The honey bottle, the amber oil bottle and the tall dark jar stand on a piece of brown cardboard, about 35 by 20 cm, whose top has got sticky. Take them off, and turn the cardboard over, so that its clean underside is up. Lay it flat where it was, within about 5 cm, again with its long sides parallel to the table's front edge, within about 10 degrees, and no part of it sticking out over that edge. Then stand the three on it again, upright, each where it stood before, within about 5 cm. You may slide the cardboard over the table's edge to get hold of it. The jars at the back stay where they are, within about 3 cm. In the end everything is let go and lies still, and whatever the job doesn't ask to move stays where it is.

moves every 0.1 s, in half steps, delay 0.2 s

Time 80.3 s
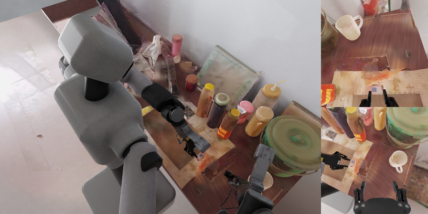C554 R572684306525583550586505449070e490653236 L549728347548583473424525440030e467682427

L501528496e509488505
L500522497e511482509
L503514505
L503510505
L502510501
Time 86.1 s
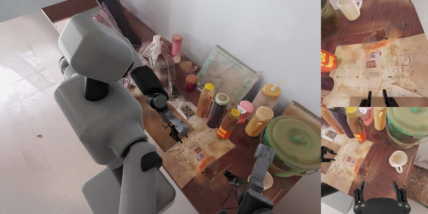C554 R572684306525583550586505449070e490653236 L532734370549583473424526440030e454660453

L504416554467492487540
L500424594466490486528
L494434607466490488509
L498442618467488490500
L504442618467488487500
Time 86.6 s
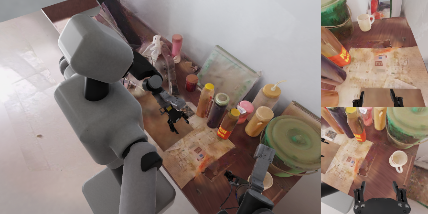C554 R572684306525583550586505449070e490653236 L530720381555571455428513432069e436653461

L524448618470486484500
L541452616471486482500
L558464601479488481500
L569474593485488480500
L560480560490492484500
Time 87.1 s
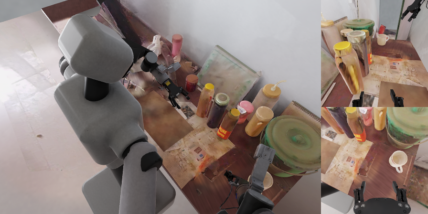C554 R572684306525583550586505449070e490653236 L534708409567549444436500424070e416649463

L546488539493494489500
L526490513495498493500
L512492501
L505492494
L504490495
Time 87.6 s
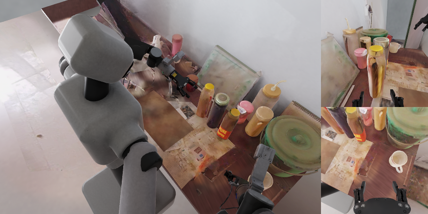C554 R572684306525583550586505449070e490653236 L544706422574538445440500420070e420651463

L504490495
L504494495
L502496497
hold
hold
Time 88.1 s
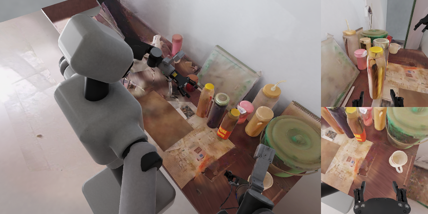C554 R572684306525583550586505449070e490653236 L545705421574538445440500420070e420652463

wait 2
L516500487
L531500476
L553500458
L568500452
L559498455
L542498469
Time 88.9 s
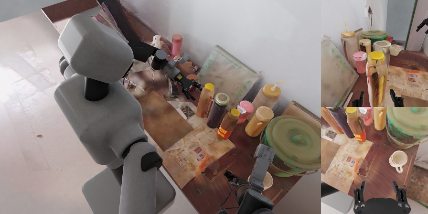C554 R572684306525583550586505449070e490653236 L553705415574537445440500420070e427653463

L523500487500500500471
L508500496500502500471
L502502501502500501481
L502502501503500500482
L502502501503500500482
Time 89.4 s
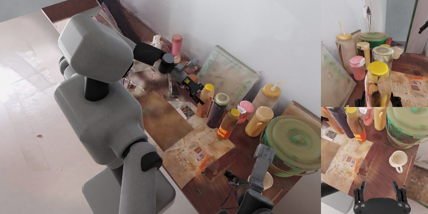C554 R572684306525583550586505449070e490653236 L560704409574537444439500420059e435655461

L503502502500500500482
L503492502
L502482501
L500474500
L503470502
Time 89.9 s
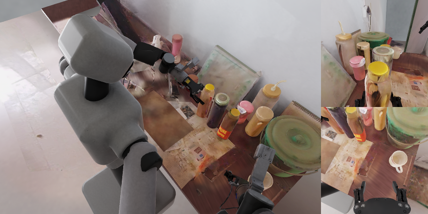C554 R572684306525583550586505449070e490653236 L560704409574538444439499421059e435655461

L503478505
L503486502
L502492501
L502492501
L502492501
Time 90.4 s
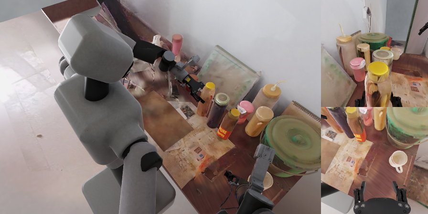C554 R572684306525583550586505449070e490653236 L560701409574538444439500420059e435654461

L502492501
L502492501
L500494500
hold
hold
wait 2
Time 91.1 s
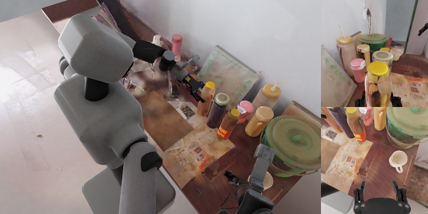C554 R572684306525583550586505449070e490653236 L560700409574537444439500421059e434653462

L483500489
L466500476
L433504452
L409508438
L395508427
L391506425
L393506423
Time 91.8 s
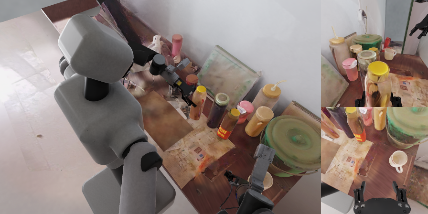C554 R572684306525583550586505449070e490653236 L547699400575537444440501420059e424652463

L396506425
L416512442
L436520455
L464528474
L480532484
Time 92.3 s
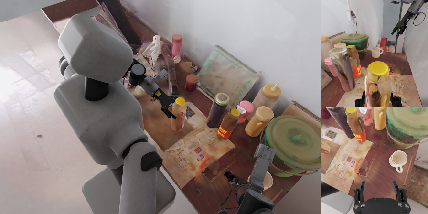C554 R572684306525583550586505449070e490653236 L524700384574537444440501420059e410652462

L491522495
L495512496
L497506495
L497504495
L497504495
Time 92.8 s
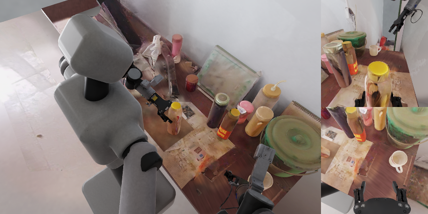C554 R572684306525583550586505449070e490653236 L521704382574537444440500420059e408653461

L497506495
L497504495
L497504498
L497504498
L497504498
L498504499
L498504499
L498504499
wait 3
L497502500502500501514
L497502500502500501512
L499502502500500500509
L503492505
L503494505
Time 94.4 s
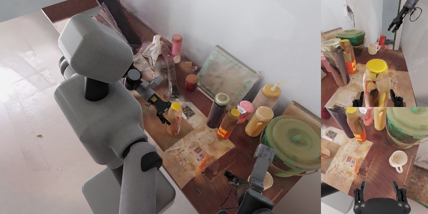C554 R572684306525583550586505449070e490653236 L519705381573538443439500421069e408653461

L502496507
L484496518
L466496530
L447500560
L439500584
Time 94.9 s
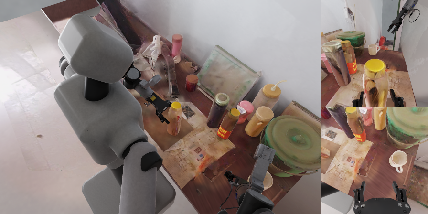C554 R572684306525583550586505449070e490653236 L517704383574537443439500421070e405652461

L493502606
L548502614
L594496587
L616496556
L626494518
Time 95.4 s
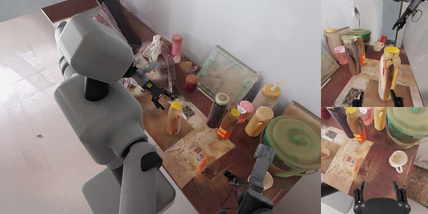C554 R572684306525583550586505449070e490653236 L516705404573537443439499420070e397646459

L630494503
L626494485
L623496480e607538493
L592496481e581532488
L562496483
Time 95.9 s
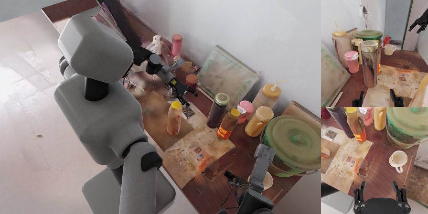C554 R572684306525583550586505449070e490653236 L547705407574538444440500420070e422653463

L530500491
L511496496
L503498502
L503498502
L503498502
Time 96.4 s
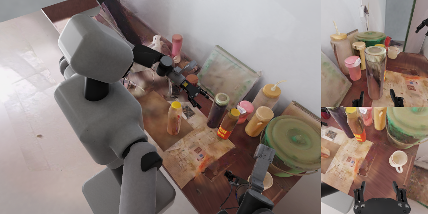C554 R572684306525583550586505449070e490653236 L557705405574537444439500421070e433657461

L503496500
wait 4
L516498490
L531498476
L553498458
L569500448
L559498455
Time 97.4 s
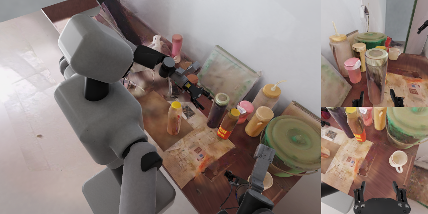C554 R572684306525583550586505449070e490653236 L562705402574537444440500420070e438658460

L542500467502498501500
L523502487502498501476
L506498492500500500476
L502500501500500500482
L502500501500500500482
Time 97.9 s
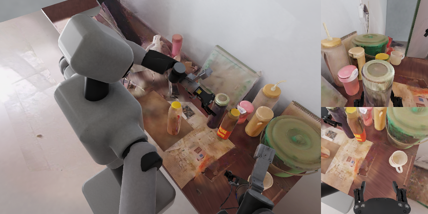C554 R572684306525583550586505449070e490653236 L573704393574537444440500420064e449660455

L500500500500500500482
L501500498
L501492498
L501482498
L500474500
L502470501
L502482504
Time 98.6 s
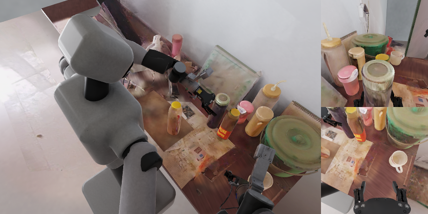C554 R572684306525583550586505449070e490653236 L573703393574538444440500420064e449659455

L502490501
L500494503
L500494503
L500494503
L502496501
L502496501
hold
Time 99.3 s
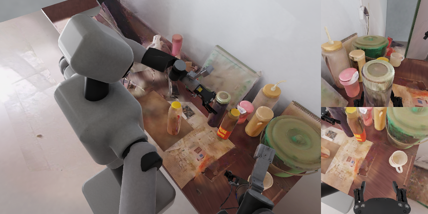C554 R572684306525583550586505449070e490653236 L573700393574538444440500420064e449658456

hold
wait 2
L481500505
L460500512
L428502520
L403506526
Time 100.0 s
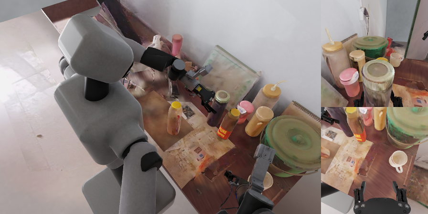C554 R572684306525583550586505449070e490653236 L571699394574537444440500420064e446658457

L388508526
L382506527
L380506523
L380506523
L380506517
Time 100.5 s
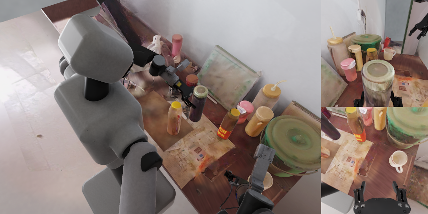C554 R572684306525583550586505449070e490653236 L546699400575537445440501420064e423653462

L381506516
L381508508
L385508504
L410514498
L434520496
